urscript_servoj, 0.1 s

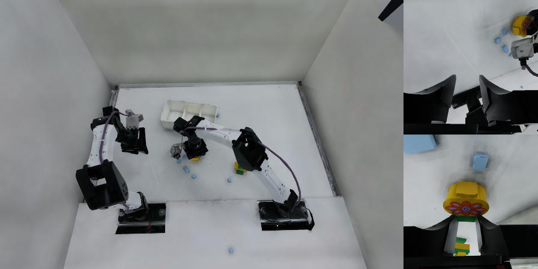R joints 53 138 117 -68 -4 -63, 287 46 25, -5 5 -100, 90 44 -2, 31. L joints 15 82 65 -64 23 20, 245 312 135, 23 -35 -91, -15 -94 32, 49. Camera -172 40 961, 51 0 -86, -2 -100 -1
servoj([0.9325, 2.4068, 2.0399, -1.1928, -0.0625, -1.0957]) # right
rq_move(170) # right
servoj([0.2532, 1.4383, 1.1357, -1.1195, 0.4000, 0.3422]) # left
rq_move(124) # left

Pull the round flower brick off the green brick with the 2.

servoj([0.9320, 2.4010, 2.0473, -1.1996, -0.0677, -1.0943]) # right
rq_move(255) # right
